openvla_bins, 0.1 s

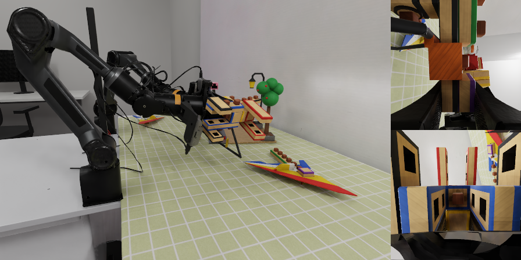R 89 -59 599, 97 3 25, -16 84 52, 31. L 47 -67 700, 77 33 -54, 5 -88 -46, 31. Camera 319, 1 -96 -28

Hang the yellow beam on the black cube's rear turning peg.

128 128 128 128 128 128 0 121 127 132 142 138 118 0
